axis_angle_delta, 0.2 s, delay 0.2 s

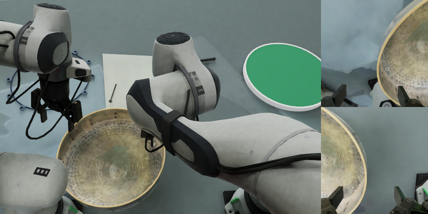R 145 -45 199, -17 -1 -99, -6 -100 2, 88. L 225 282 200, -35 16 -92, -38 -92 -1, 88. Camera -227 7 923, 57 -4 -82, -6 -100 1

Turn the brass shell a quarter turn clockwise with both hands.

right position: 0.1 0.9 0.0; rotation: 0.58 0.28 -0.77 1.7
left position: -0.1 -0.8 -0.2; rotation: -0.85 -0.33 -0.41 1.2
